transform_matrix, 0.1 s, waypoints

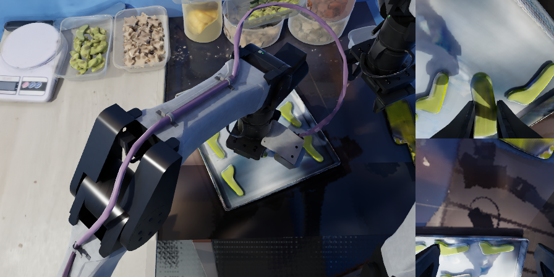R 351 -338 106, -1 1 -100, -97 -26 1, 79. L 297 -105 48, 1 -1 -100, -81 59 -1, 17. Camera -3 -3 688, 47 -3 -88, -15 -99 -5
right matrix: 0.261 -0.965 -0.008 0.351 -0.965 -0.261 0.005 -0.338 -0.007 0.006 -1.000 0.106; gripper: 0.079
left matrix: -0.590 -0.807 0.011 0.297 -0.807 0.590 -0.007 -0.105 -0.001 -0.013 -1.000 0.048; gripper: 0.017

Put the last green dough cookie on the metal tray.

right matrix: 0.267 -0.964 -0.004 0.351 -0.964 -0.267 0.008 -0.337 -0.009 0.001 -1.000 0.106; gripper: 0.080
left matrix: -0.749 -0.662 -0.006 0.282 -0.662 0.749 0.018 -0.131 -0.007 0.018 -1.000 0.046; gripper: 0.004
